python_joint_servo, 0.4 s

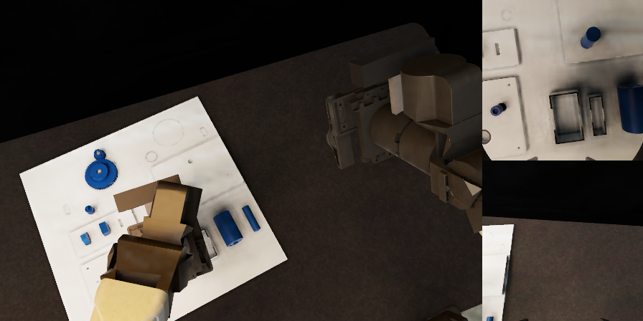R joints 1 71 70 -41 1 0, 333 -248 220, 74 0 -67, 0 -100 1, 73. L joints -35 98 73 -50 -8 -30, 273 64 76, 30 -3 -95, -7 -100 1, 50. Camera 162 16 756, 34 -16 -93, -40 -92 1
right.servo_j([0.012, 1.240, 1.230, -0.718, 0.015, -0.001])
right.gripper.move(0.073)
left.servo_j([-0.609, 1.702, 1.273, -0.870, -0.146, -0.516])
left.gripper.move(0.050)

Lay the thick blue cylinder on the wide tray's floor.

left.servo_j([-0.719, 1.895, 1.555, -0.990, -0.146, -0.753])
